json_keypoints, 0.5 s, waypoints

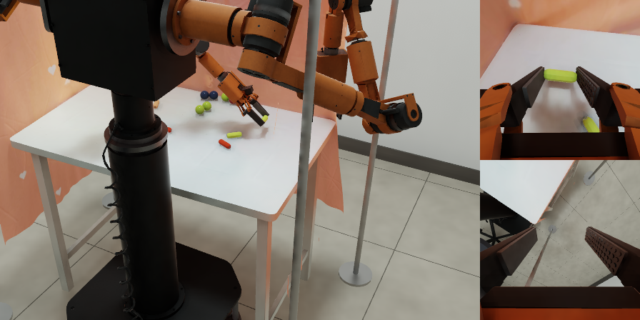R 282 -413 270, -1 0 -100, 65 -76 -1, 72. L 551 -103 56, 13 -71 -69, -98 -19 1, 49. Camera -1054 -867 1056, 74 39 -55, 47 -88 0
{"right": {"points": [283.2, -413.9, 390.0, 252.0, -378.3, 270.5, 311.7, -448.5, 269.5]}, "left": {"points": [534.9, -17.9, 138.6, 517.1, -110.2, 56.3, 584.9, -96.8, 55.7]}}

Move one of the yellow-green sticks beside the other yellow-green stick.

{"right": {"points": [283.3, -414.0, 390.0, 251.9, -378.3, 270.5, 311.7, -448.5, 269.4]}, "left": {"points": [531.9, -16.0, 142.3, 516.1, -107.5, 59.9, 579.0, -95.5, 59.3]}}
